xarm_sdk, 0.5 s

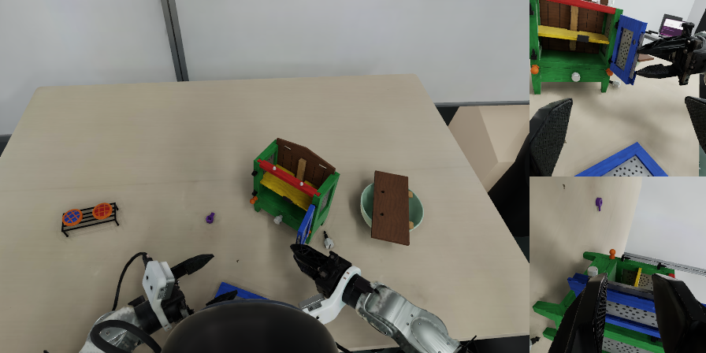R 295 -76 113, 66 70 -26, 11 25 96, 31. L 251 60 126, 53 -85 2, -83 -52 22, 81. Camera 19 2 671, 63 -3 -78, -2 -100 2
right.set_servo_cartesian([295.4, -75.6, 112.5, 104.9, 5.2, 138.0])
right.set_gripper_position(323)
left.set_servo_cartesian([250.7, 59.7, 125.7, 85.2, -77.2, 36.9])
left.set_gripper_position(842)

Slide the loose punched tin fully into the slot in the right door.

right.set_servo_cartesian([299.7, -75.4, 115.2, 104.4, 5.6, 137.9])
right.set_gripper_position(315)
left.set_servo_cartesian([252.7, 78.1, 124.7, 143.7, -89.9, -21.2])
left.set_gripper_position(850)
